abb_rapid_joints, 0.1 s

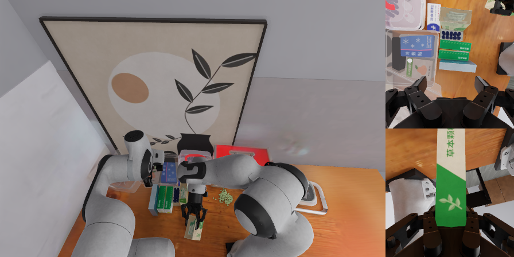R joints 32 2 2 -149 38 98 -10, 127 32 179, -85 18 -50, -33 -92 21, 39. L joints 0 -40 -1 -154 -1 113 44, 330 224 316, -1 -1 -100, -100 -1 1, 85. Camera -76 32 1139, 65 -3 -76, -6 -100 -1
T_ROB_R: MoveAbsJ [32.1,1.7,1.5,-148.7,38.4,97.9,-9.7], vmax, fine, tool0;
T_ROB_R: g_MoveTo 39.2;
T_ROB_L: MoveAbsJ [0.3,-40.0,-0.9,-153.9,-0.9,113.2,44.1], vmax, fine, tool0;
T_ROB_L: g_MoveTo 84.9;

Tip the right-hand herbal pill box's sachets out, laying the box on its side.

T_ROB_R: MoveAbsJ [33.4,-4.4,2.6,-148.9,27.3,98.9,11.3], vmax, fine, tool0;
T_ROB_R: g_MoveTo 39.0;
